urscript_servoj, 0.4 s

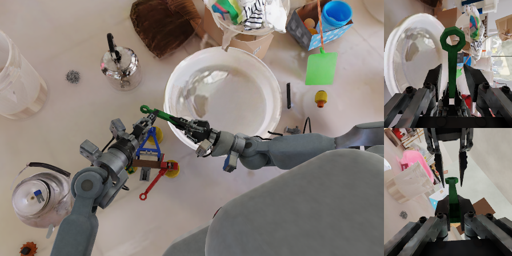R joints -49 43 -43 97 -35 5 48, 406 -3 378, 71 67 24, 14 -46 88, 12. L joints 64 -41 -8 -120 -125 22 -26, 434 40 396, 52 -73 -44, 12 -45 88, 31. Camera 110 68 1198, 28 -14 -95, -44 -90 0
servoj([-0.8520, 0.7565, -0.7535, 1.6892, -0.6127, 0.0797, 0.8390]) # right
rq_move(225) # right
servoj([1.1154, -0.7138, -0.1310, -2.1000, -2.1734, 0.3760, -0.4547]) # left
rq_move(176) # left

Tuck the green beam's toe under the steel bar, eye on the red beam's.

rq_move(255) # right
servoj([1.0921, -0.7395, -0.1099, -2.0839, -2.1567, 0.3741, -0.4663]) # left
rq_move(179) # left
